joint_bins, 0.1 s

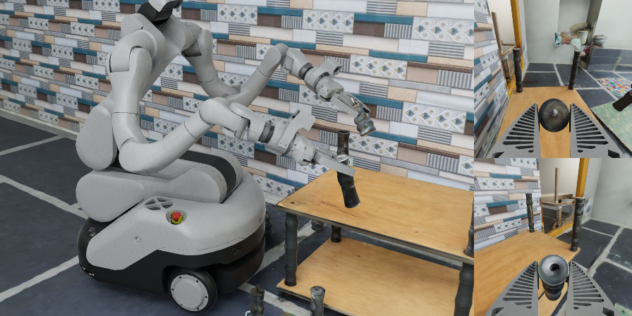R joints -43 -24 5 -127 20 -65 19, 654 -184 575, 83 36 -41, 40 -91 1, 58. L joints 41 24 -13 -134 -30 76 -19, 627 194 634, 83 -41 -39, -42 -91 7, 59. Base. Camera 873 -1616 1118, -33 88 -34, 93 36 0

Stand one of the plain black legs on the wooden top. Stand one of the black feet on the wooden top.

134 125 121 133 128 127 131 38 131 139 124 132 117 128 125 40 128 128 128
